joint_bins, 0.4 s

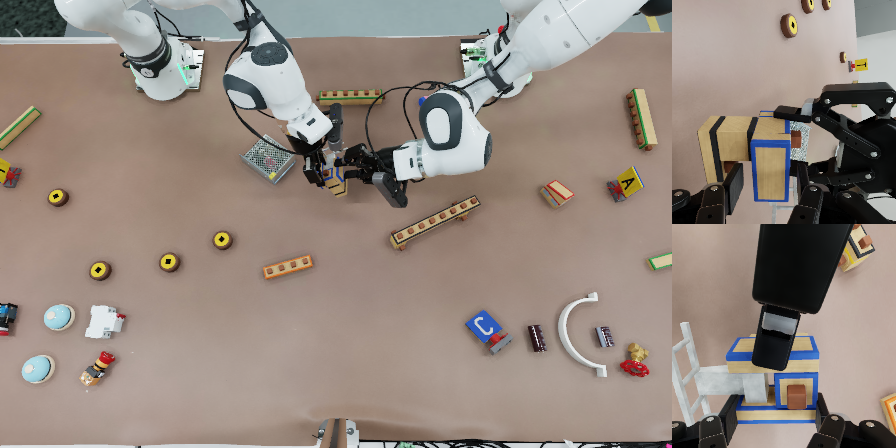R joints 44 18 7 -128 -14 165 -25, 379 -23 116, 22 24 -94, 97 -2 23, 64. L joints 14 33 -58 -129 -77 154 54, 375 34 137, -16 -84 -51, -20 -48 85, 48. Camera 861 37 1038, -35 -2 -94, -1 100 -2

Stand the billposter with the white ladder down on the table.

123 112 135 124 142 105 127 67 138 120 125 123 131 119 124 138
